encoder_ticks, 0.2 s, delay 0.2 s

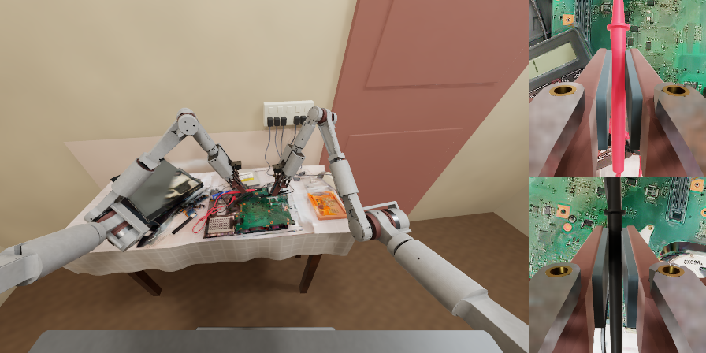R joints 163 -101 -95 -50 28 122 -79, 619 -37 81, -11 36 -93, 96 28 0, 7. L joints -143 -84 135 -97 -56 103 15, 611 87 104, 8 -39 -92, -99 -17 -1, 7. Torso joints 355. Base. Head 0 39. Camera 110 0 579, 77 0 -64, 0 -100 0
3908,893,969,1484,2367,3434,1152,7,420,1088,3589,945,1412,3221,2222,7,355,0,0,2048,2048,2491

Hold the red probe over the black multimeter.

3911,893,970,1488,2367,3434,1152,0,411,1094,3579,966,1406,3221,2243,0,355,0,0,2048,2048,2490
